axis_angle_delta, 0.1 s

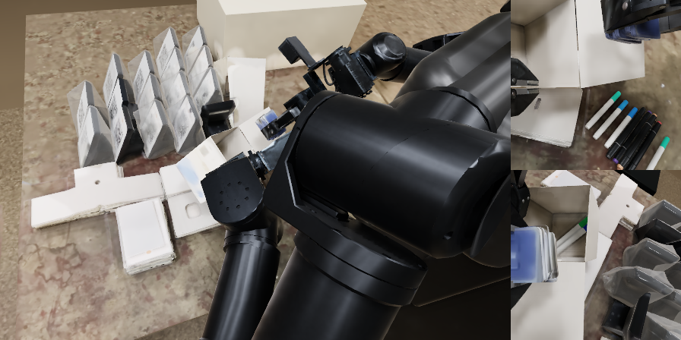R 275 7 257, 33 44 -84, 22 -90 -38, 40. L 240 107 192, 29 -46 -84, -93 6 -36, 3. Camera -13 407 820, 34 -44 -83, -64 -76 14

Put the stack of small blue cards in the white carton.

right position: -0.2 1.1 0.3; rotation: 0.87 -0.03 -0.49 0.8; gripper: 0.0
left position: 0.2 -1.1 0.1; rotation: -0.74 -0.68 -0.05 0.4; gripper: 0.0
